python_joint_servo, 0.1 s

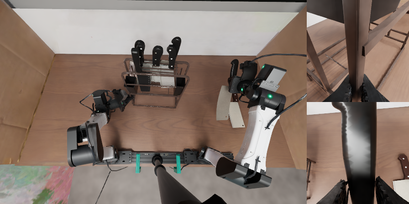R joints -22 74 86 -57 -16 -14, 335 -342 333, 72 -2 -69, -4 -100 -1, 27. L joints 9 87 29 23 64 31, 334 157 141, 52 -81 -26, -84 -54 0, 11. Camera -8 39 895, 38 -1 -93, 0 -100 1
right.servo_j([-0.382, 1.290, 1.500, -0.998, -0.277, -0.240])
right.gripper.move(0.027)
left.servo_j([0.159, 1.519, 0.510, 0.407, 1.111, 0.538])
left.gripper.move(0.011)

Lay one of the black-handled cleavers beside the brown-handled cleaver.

right.servo_j([-0.405, 1.357, 1.439, -0.987, -0.265, -0.309])
right.gripper.move(0.000)
left.servo_j([0.158, 1.532, 0.508, 0.411, 1.117, 0.534])
left.gripper.move(0.000)
